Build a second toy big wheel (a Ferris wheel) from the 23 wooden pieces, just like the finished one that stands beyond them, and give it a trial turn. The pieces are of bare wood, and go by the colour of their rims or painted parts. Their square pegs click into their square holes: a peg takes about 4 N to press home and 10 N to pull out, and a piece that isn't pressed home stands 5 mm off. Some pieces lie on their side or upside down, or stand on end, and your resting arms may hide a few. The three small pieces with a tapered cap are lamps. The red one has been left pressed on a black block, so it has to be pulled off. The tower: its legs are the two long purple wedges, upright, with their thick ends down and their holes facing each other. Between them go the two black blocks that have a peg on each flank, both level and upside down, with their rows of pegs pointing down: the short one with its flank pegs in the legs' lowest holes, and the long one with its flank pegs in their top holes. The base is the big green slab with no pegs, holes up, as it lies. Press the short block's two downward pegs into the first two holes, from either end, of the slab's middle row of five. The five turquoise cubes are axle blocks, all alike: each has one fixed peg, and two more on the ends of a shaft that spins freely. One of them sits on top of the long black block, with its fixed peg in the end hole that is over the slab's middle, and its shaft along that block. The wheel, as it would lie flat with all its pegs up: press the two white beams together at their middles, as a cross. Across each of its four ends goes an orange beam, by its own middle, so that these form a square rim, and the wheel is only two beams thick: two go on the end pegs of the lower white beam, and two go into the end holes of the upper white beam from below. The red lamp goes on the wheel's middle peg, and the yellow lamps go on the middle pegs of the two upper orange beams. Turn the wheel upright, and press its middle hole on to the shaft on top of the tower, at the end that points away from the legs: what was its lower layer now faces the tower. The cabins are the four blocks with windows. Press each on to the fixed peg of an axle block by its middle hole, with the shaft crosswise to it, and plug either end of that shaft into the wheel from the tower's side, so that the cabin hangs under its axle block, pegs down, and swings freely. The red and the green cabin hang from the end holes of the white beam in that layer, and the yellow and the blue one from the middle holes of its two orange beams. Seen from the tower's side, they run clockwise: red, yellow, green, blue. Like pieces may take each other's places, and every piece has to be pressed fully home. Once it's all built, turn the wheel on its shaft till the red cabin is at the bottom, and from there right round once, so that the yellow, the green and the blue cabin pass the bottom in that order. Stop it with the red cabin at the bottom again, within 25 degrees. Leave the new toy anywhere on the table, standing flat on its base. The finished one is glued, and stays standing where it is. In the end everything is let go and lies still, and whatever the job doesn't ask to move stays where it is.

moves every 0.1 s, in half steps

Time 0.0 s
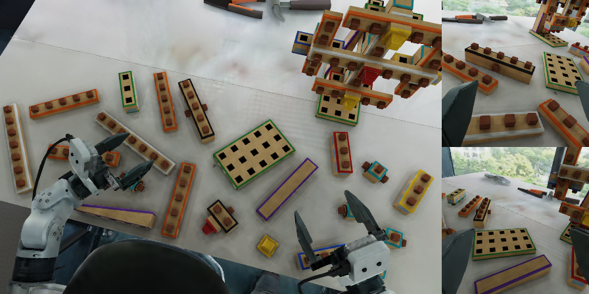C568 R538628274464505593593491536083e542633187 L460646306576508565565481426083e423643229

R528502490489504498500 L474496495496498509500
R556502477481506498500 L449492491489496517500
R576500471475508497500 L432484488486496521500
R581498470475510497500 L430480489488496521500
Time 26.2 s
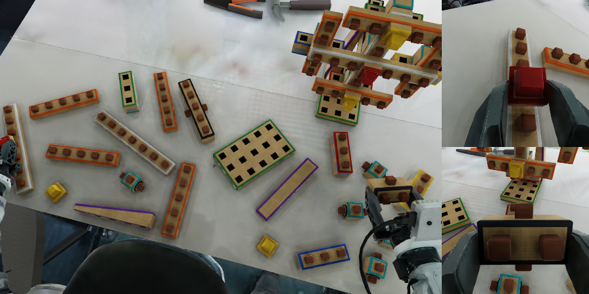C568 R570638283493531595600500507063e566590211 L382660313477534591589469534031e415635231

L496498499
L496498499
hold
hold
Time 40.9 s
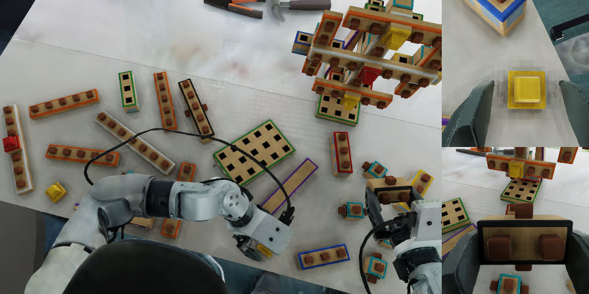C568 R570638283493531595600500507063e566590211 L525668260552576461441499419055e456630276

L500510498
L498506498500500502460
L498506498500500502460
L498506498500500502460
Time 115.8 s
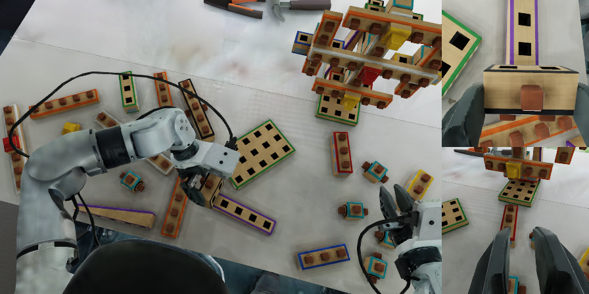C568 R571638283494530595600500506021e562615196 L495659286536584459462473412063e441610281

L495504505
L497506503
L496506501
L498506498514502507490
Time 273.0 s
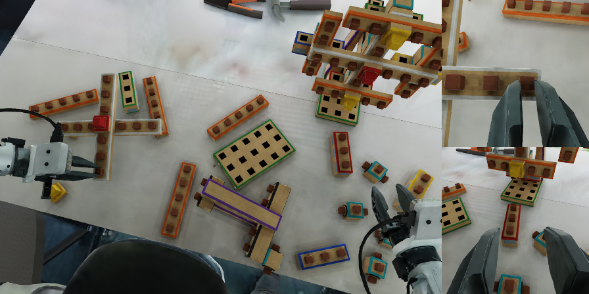C568 R570639283493531595600501507039e566589212 L442647295575565512501517401012e407603246

L553474556516490482490
L553476554517490484490
L554474558517490484490
L554474558517490486490
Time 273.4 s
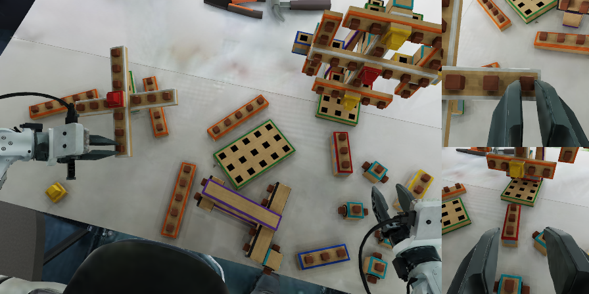C568 R570639283493531595600501507039e566589212 L452642305581554522509526404012e408609249

L556474557517490486490
L555476555517490486490
L559480553514488489500
L560488550510486490500
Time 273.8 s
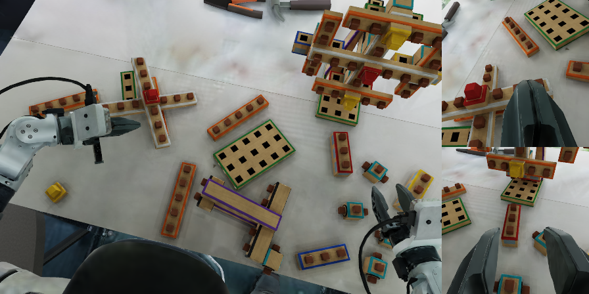C568 R570639283493531595600501507039e566589212 L462638315584543532518534408000e410615254

L562488550510486492500
L500500500500500500500
L500500500500500500500
L503490503
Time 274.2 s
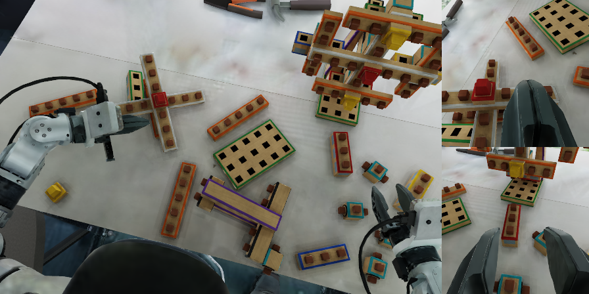C568 R570639283493531595600501507039e566589212 L466639317584542534520534408000e412617256

L518478515507498494500
L501494506
L503494503
L503492503
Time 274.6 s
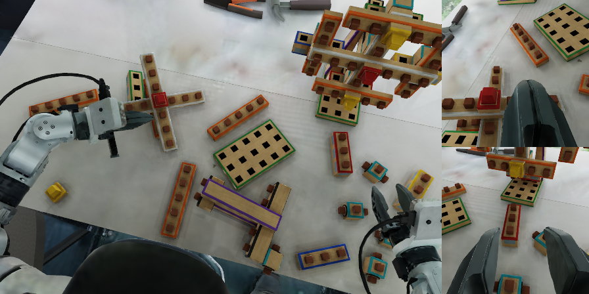C568 R570639283493531595600501507039e566589212 L467638317584541535521535409000e412618257

L510498510501484496527
L518504516496470493527
L522508518494460491518
L525506519494458491500
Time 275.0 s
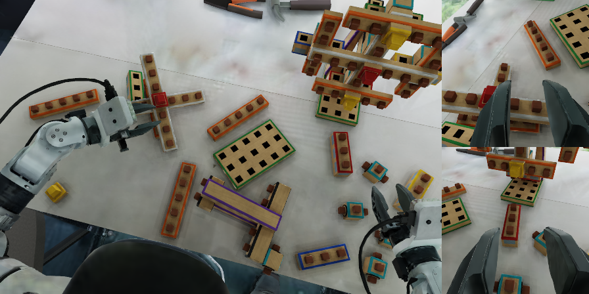C568 R570639283493531595600501507039e566589212 L469640320577540549539532414027e412619256

L526510517493458489500
L524512517492458490500
L524514515492458492500
L524516515492458492500
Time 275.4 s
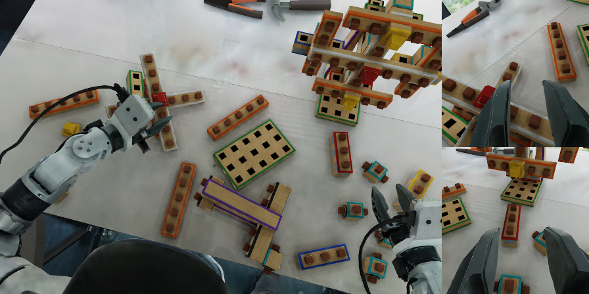C568 R570639283493531595600501507039e566589212 L473642324564538567562526426027e415623257

L523516513492458492500
L521516514490458494500
L520516514490458494500
L521518514490458494500
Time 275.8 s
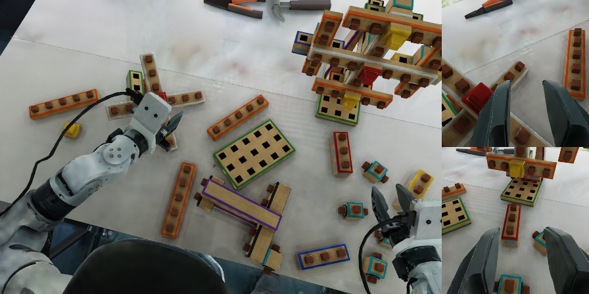C568 R570639283493531595600501507039e566589212 L477645327547539580581518444027e422630261

L521518514492458493500
L520518514493458495500
L518518515493458495500
L520516514493458495500
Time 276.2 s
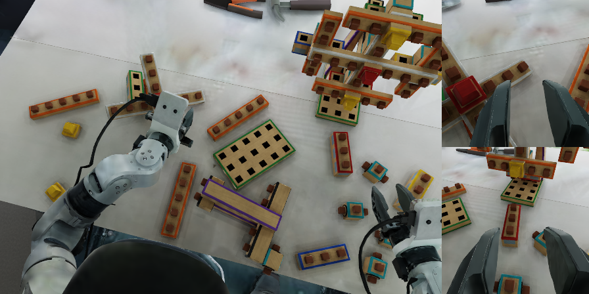C568 R570639283493531595600501507039e566589212 L481648330526541587593512466027e434638264

L520516516493458495500
L520516516493458495500
L520514516495458495500
L518512516495456495500
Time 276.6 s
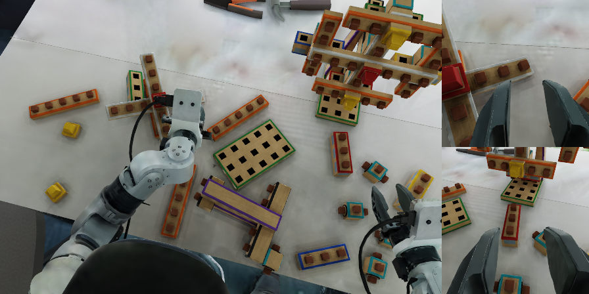C568 R570639283493531595600501507039e566589212 L485651332505546589599506492027e447641266

L520510514497460495500
L517508513497466497500
L513502512500472498500
L512496508502484500500
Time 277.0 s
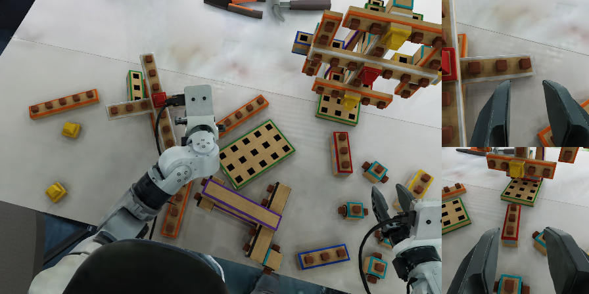C568 R570639283493531595600501507039e566589212 L486654334489549586599504511027e457640267

L513496505502486498500
L520494506502486498500
L524494507501482496500
L522494507502482498500
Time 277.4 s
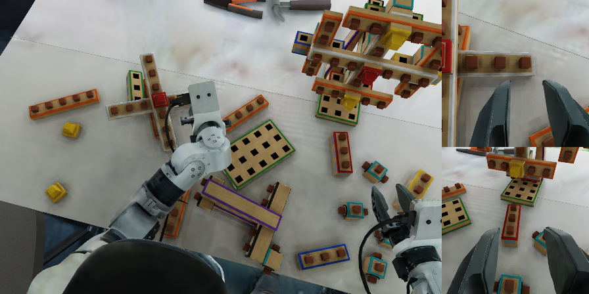C568 R570639283493531595600501507039e566589212 L488655336479552583597502524027e463638267

L515494505504488499500
L513490503
L513486501506502501500
L516484500506504501500
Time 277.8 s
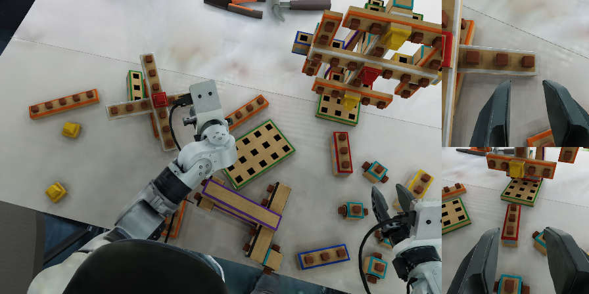C568 R570639283493531595600501507039e566589212 L487657336474552581596502529027e465637268

L518482500506506501500
L518482500506506501500
L516484500506506501500
L510490500
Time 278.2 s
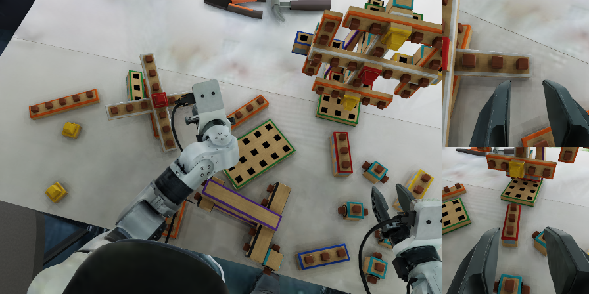C568 R570639283493531595600501507039e566589212 L489655336476551583596502527027e465637268

L506494501
L504496501
L502500500
hold
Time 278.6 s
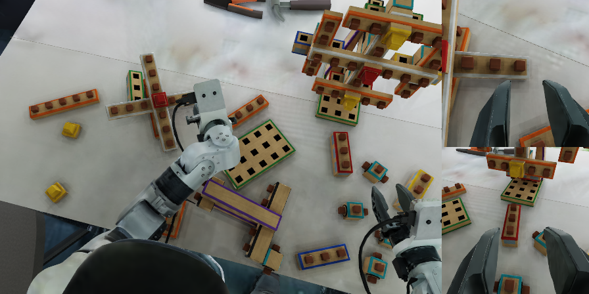C568 R570639283493531595600501507039e566589212 L489654336476550583596501527027e465637268

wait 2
L489514517498504498500
L482522531498506498500
L482522529498506498500
L486518528
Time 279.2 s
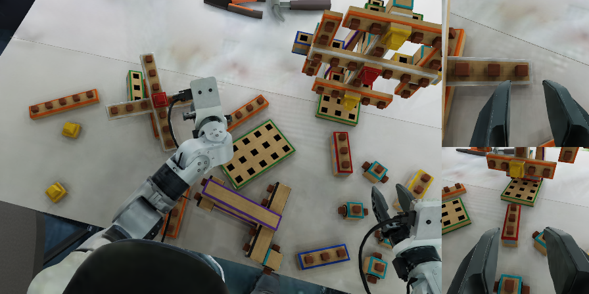C568 R570639283493531595600501507039e566589212 L488657340480550584597501523027e464636269

L488514527500502498500
L486514528
L486510521500500500500
L487508517
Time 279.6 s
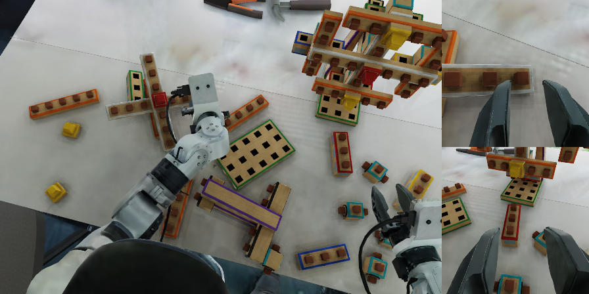C568 R570639283493531595600501507039e566589212 L487660343481551584598501521027e464634271

L489506517
L490506519
L490506519
L492508518
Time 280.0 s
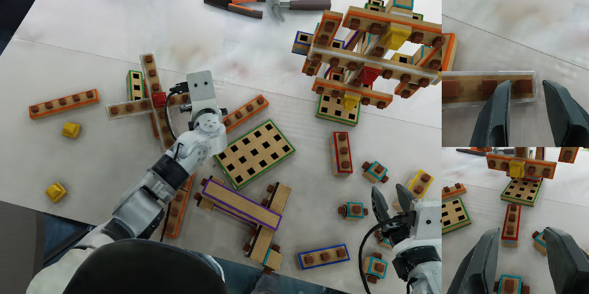C568 R570639283493531595600501507039e566589212 L486661346481551584598501521027e465633272

L494506511
L495502507
L497498503
L497498503502500500473
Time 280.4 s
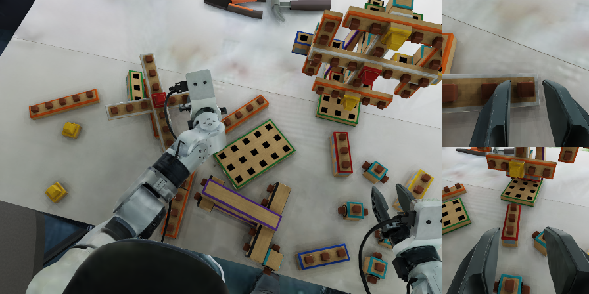C568 R570639283493531595600501507039e566589212 L485662347481551584598501522020e465632272

L498496502502500500473
L498496502502500500488
L497498503500500500489
L498498502500500500489
L498498502500500500489
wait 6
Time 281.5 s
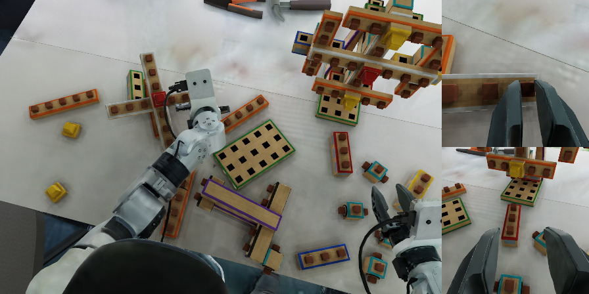C568 R570639283493531595600501507039e566589212 L485662347481551584598501521012e465632273

L500468500500502500490
L502438498502504500490
L514402491506516501490
L527392484507530503490
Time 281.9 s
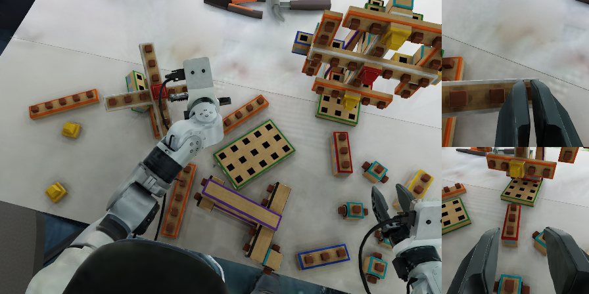C568 R570639283493531595600501507039e566589212 L486649347485548587599501516002e462631274

L536416478507540505495
L539446473507544505500
L541474472509546504500
L500500500500500500500
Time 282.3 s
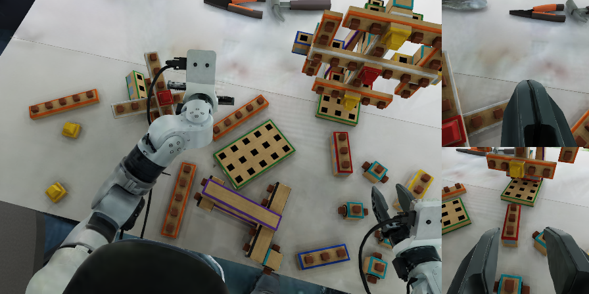C568 R570639283493531595600501507039e566589212 L490639345503543590600504495000e456631275

L500500500500500500500
L496504501
L497500497
L503506495
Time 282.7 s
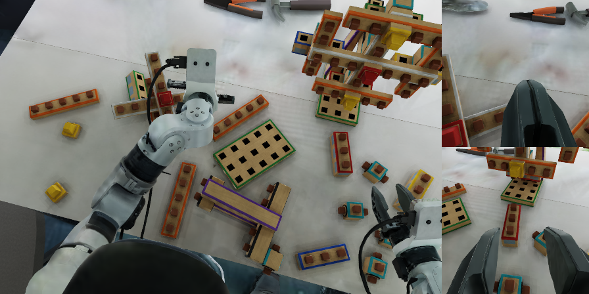C568 R570639283493531595600501507039e566589212 L490638345503542591600504495000e456631275

L502508498
L500508498
L500508498
L500508498
L498506498
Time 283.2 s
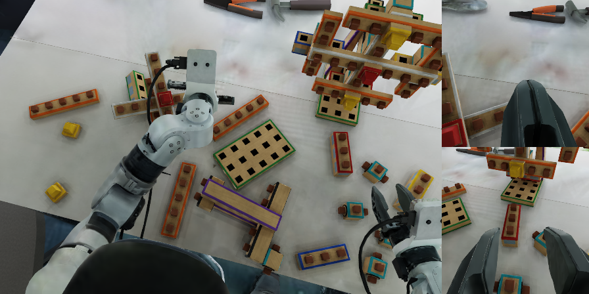C568 R570639283493531595600501507039e566589212 L490639345503542591600504494000e456631275

hold
hold
hold
hold
L478506501495488503540
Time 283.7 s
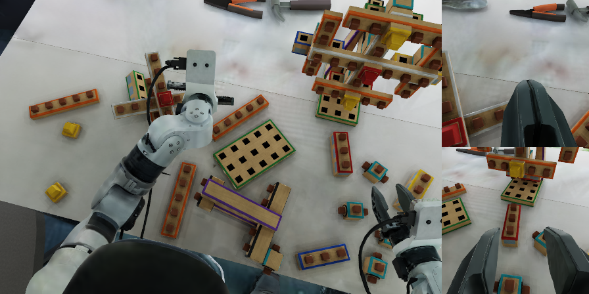C568 R570639283493531595600501507039e566589212 L490639345503543590600504495006e456631275

L453516502487474507540
L435522504482466510540
L433522505480464511524
L457514501487478507511
